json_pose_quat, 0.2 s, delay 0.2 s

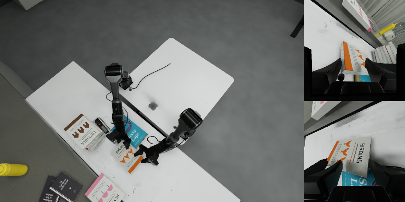R 339 48 79, 42 44 -80, 7 -89 -45, 75. L 330 184 81, 77 -40 -49, 1 -77 63, 64. Camera 338 294 1181, -29 -26 -92, -66 75 0
{"right": {"position": [0.339, 0.048, 0.079], "rotation": [0.236, -0.947, 0.019, -0.215], "gripper": 0.075}, "left": {"position": [0.330, 0.184, 0.081], "rotation": [0.303, 0.852, 0.146, 0.402], "gripper": 0.064}}

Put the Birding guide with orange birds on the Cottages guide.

{"right": {"position": [0.345, 0.031, 0.076], "rotation": [0.233, -0.947, 0.018, -0.219], "gripper": 0.074}, "left": {"position": [0.330, 0.198, 0.079], "rotation": [0.309, 0.852, 0.148, 0.397], "gripper": 0.063}}
